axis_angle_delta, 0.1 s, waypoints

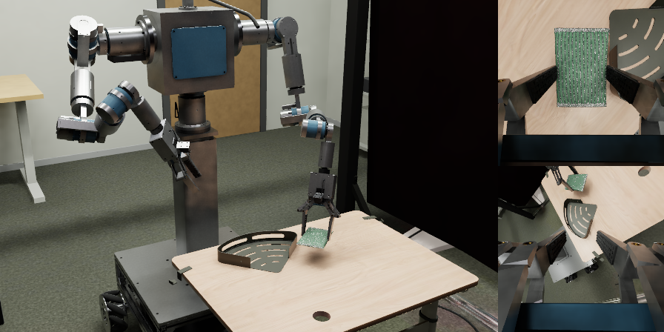R 472 -186 319, -9 54 -84, 80 -46 -38, 55. L 529 212 67, 23 -27 -94, -77 -64 -1, 80. Camera 1914 -770 933, -83 44 -34, 47 88 0

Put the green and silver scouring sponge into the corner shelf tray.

right position: -0.1 0.2 -0.2; rotation: 0.07 -0.98 -0.18 0.4; gripper: 5.6
left position: -7.2 -11.8 -0.1; rotation: 0.00 -0.01 -1.00 19.9; gripper: 7.2
